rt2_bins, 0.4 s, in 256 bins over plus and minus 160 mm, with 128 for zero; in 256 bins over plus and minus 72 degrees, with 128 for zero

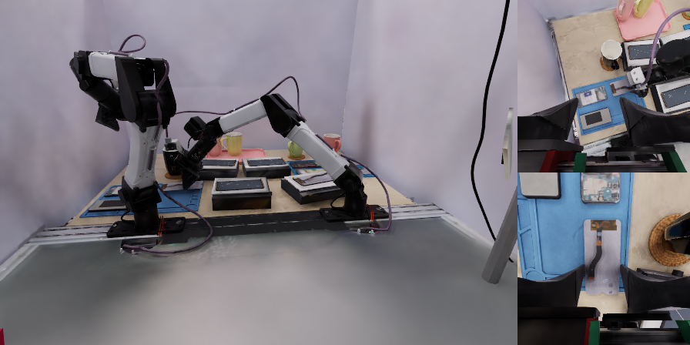R 271 236 30, -2 69 -73, 100 2 0, 72. L 248 393 250, 78 -22 -59, -26 -96 1, 85. Camera -662 72 419, 93 -11 -36, -12 -99 0

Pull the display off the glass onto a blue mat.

0 128 128 124 128 128 128 65 128 128 128 128 128 128 0
